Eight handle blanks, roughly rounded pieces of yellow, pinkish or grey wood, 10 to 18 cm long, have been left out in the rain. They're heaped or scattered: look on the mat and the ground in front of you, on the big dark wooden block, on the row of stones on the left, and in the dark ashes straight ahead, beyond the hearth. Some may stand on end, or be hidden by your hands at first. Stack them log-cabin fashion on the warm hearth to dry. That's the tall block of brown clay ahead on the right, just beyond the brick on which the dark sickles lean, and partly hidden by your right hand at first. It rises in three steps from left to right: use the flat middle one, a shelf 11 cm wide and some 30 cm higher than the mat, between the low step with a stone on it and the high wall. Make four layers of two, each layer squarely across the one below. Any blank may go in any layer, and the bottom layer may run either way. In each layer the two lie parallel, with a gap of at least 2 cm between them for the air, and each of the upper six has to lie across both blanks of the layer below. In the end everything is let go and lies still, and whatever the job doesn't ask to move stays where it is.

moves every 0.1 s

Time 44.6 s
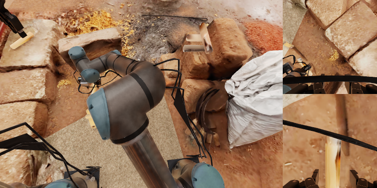C563 R428708367500600496400500494063 L376607372500600500415500553042

R501515500
R501509500
R500505500
R500503500
R500501500
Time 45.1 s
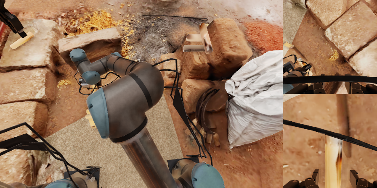C563 R428711367500600496400500494063 L376607372500600500415500553042

hold
hold
hold
R501500501500500500460
R501499501500500500460
R501499501500500500460
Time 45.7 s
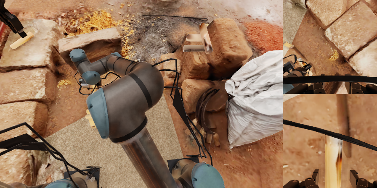C563 R428711367500600496400500494063 L376607372500600500415500553042

hold
R500499501500500500460
R500499500500500500466
R500493500500500500471
R500487500500500500471
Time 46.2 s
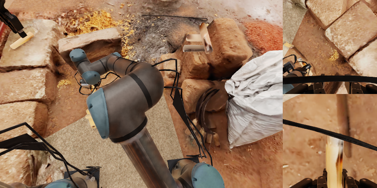C563 R428711367500600496400500494029 L376607372500600500415500553042

R504472500500500500471
R507458501
R521440502
R535428502
R552419504
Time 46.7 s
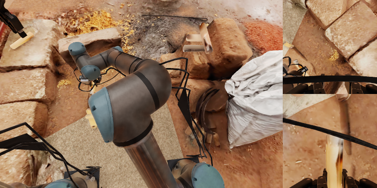C563 R431701367500600496400500494029 L376607372500600500415500553042

R565414506501500499490
R576414509
R584415512501500498490
R589419514
R593422515502500497490
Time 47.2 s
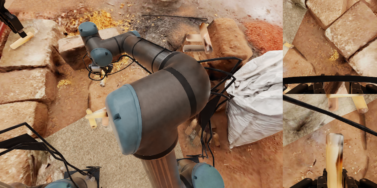C563 R452676370501600496400501494029 L376607372500600500415500553042

R596425516502500497490
R598428517502501497490
R600430517503501497490
R602432518503501497490
R603434518504501498490
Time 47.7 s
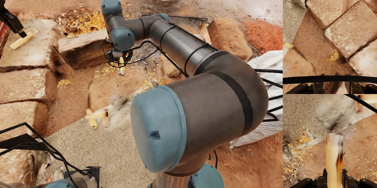C563 R484652376505600499400505495029 L376607372500600500415500553042

R604436519504500498490
R605438519505500498490
R605439519505500498490
R606441519506500498490
R607442519506501498490
